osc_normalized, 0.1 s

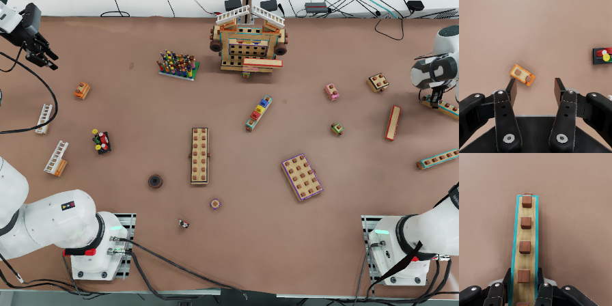R 530 -791 22, -25 -43 -87, -86 51 0, 32. L 582 708 208, -10 -32 -94, -95 -26 19, 51. Camera -49 58 1044, 33 1 -95, 1 -100 -1

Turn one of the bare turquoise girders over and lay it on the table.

[0.000, 0.000, 0.000, 0.000, 0.000, 0.000, 0.88, -0.009, -0.001, 0.006, -0.002, 0.008, -0.003, -0.15]
